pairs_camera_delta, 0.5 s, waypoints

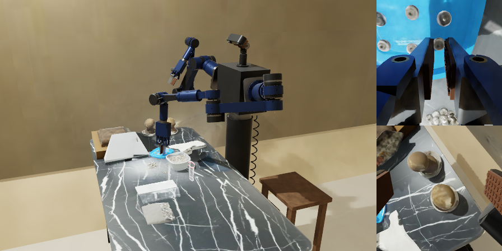R -125 -290 2317, -52 85 10, 21 2 98, 74. L -151 154 1953, -5 96 29, 88 18 -44, 9. Camera 847, 0 -94 -34

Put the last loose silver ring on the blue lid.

R: position x=+0 y=+0 z=+0 | L: position x=+0 y=+6 z=+2 rotation rx=+0.4 ry=-0.3 rz=+0.1 grip=+11
